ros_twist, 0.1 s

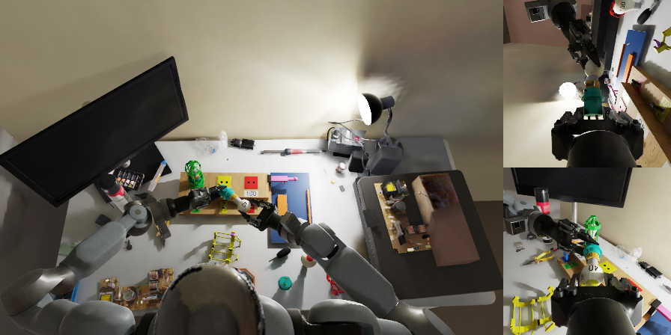R 409 -49 156, 55 69 -47, 80 -59 8, 43. L 465 18 157, 35 -93 -6, -9 3 -99, 34. Camera -20 -39 1305, 44 -3 -90, -2 -100 2

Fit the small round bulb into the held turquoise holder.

right_twist: {linear: {x: 0.034, y: 0.024, z: 0.021}, angular: {x: 0.00, y: 0.00, z: 0.00}}
right_gripper: {position: 0.000}
left_twist: {linear: {x: 0.005, y: 0.001, z: 0.008}, angular: {x: -0.04, y: -0.02, z: 0.00}}
left_gripper: {position: 0.000}
